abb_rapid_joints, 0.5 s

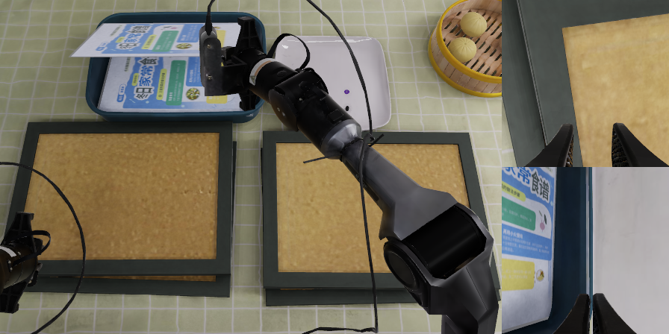R joints 33 120 -103 -1 18 -72, 511 46 204, 71 49 -51, 58 2 82, 1. L joints 14 55 -27 -1 44 -69, 189 347 92, 35 10 -93, 93 -11 34, 21. Camera 3 -7 866, 41 1 -91, 2 -100 0
T_ROB_R: MoveAbsJ [32.9,120.2,-103.2,-1.2,18.5,-71.7], vmax, fine, tool0;
T_ROB_R: g_MoveTo 0.8;
T_ROB_L: MoveAbsJ [14.0,55.2,-27.2,-1.2,43.7,-68.9], vmax, fine, tool0;
T_ROB_L: g_MoveTo 20.6;

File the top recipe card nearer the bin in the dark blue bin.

T_ROB_R: MoveAbsJ [31.2,122.1,-105.0,3.7,17.2,-77.3], vmax, fine, tool0;
T_ROB_R: g_MoveTo 0.0;
T_ROB_L: g_MoveTo 20.3;
